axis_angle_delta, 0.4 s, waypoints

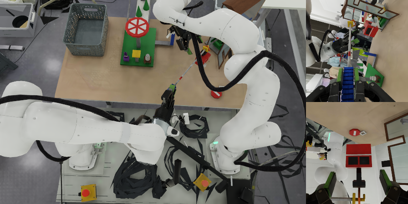R 432 -187 232, -46 -58 -67, 78 -62 -1, 82. L 179 -63 279, 95 -31 -3, -11 -24 -96, 21. Camera -239 24 1178, 37 0 -93, 3 -100 1

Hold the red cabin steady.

right position: -0.3 -0.7 -0.9; rotation: -0.27 -0.92 0.27 1.4; gripper: 8.1
left position: 0.0 0.0 0.0; gripper: 0.0
